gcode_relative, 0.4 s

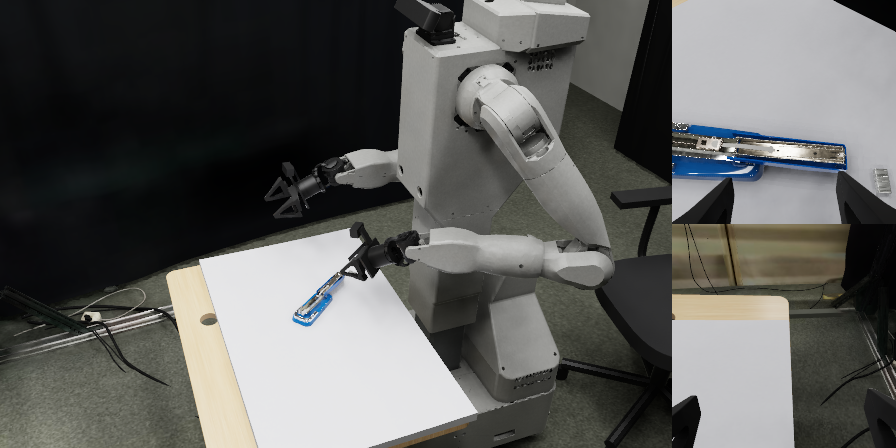R 454 -245 152, 94 1 -35, 1 -100 1, 89. L 329 44 110, 58 -59 -56, -71 -70 0, 55. Camera 900 1493 1311, -29 -77 -56, -94 35 0

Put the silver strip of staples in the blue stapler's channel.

T2 G91 G1 X-27.7 Y-45.0 Z-15.0 A2.3 B2.2 C-10.3 S46.5
